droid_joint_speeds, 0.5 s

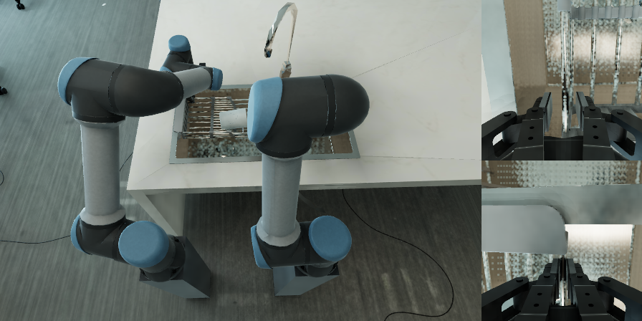R joints -177 -67 125 -155 -90 93, 499 -93 -10, 12 0 -99, -99 1 -12, 7. L joints -196 -50 89 -129 -90 75, 691 193 -1, 0 0 -100, -100 1 0, 24. Camera -192 -20 989, 49 0 -87, -3 -100 -2

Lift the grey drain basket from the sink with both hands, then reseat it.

[0.00, -0.02, -0.01, 0.03, 0.00, 0.00, 1.00, 0.00, -0.02, 0.00, 0.00, 0.00, 0.00, 1.00]
